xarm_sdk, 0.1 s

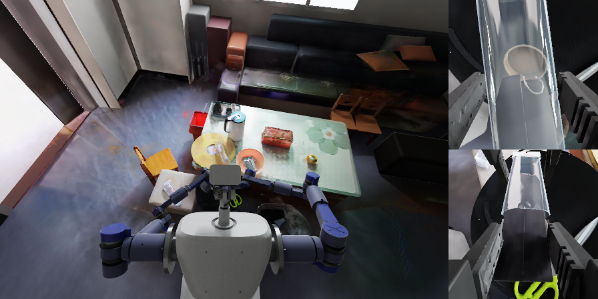R 461 3 167, 26 49 -83, 90 -43 3, 29. L 500 75 112, 9 -14 -99, 84 -52 15, 44. Camera -116 18 1504, 56 -2 -83, 0 -100 3
right.set_servo_cartesian([461.2, 3.0, 167.4, 177.8, -33.5, 65.5])
right.set_gripper_position(298)
left.set_servo_cartesian([499.7, 75.2, 112.3, 171.5, 4.2, 57.7])
left.set_gripper_position(461)

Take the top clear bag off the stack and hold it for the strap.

right.set_servo_cartesian([463.2, 6.8, 164.1, 177.7, -33.2, 65.4])
right.set_gripper_position(184)
left.set_servo_cartesian([499.9, 72.0, 114.0, 171.5, 4.0, 57.7])
left.set_gripper_position(423)
